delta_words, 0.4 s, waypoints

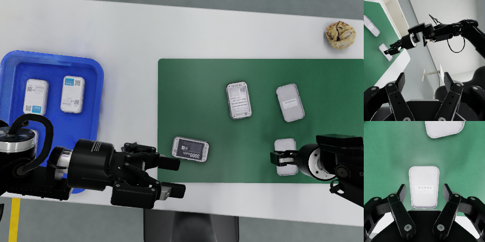R 290 663 -81, 0 100 0, 100 0 8, 74. L -7 400 -89, 97 19 -18, 12 -92 -36, 76. Camera 695, -1 100 1, 100 1 0

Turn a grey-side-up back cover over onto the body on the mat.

R away 1 tipaway 0 open 1 L left 10 up 40 tipnear 18 ccw 14 tipright 12 open 1
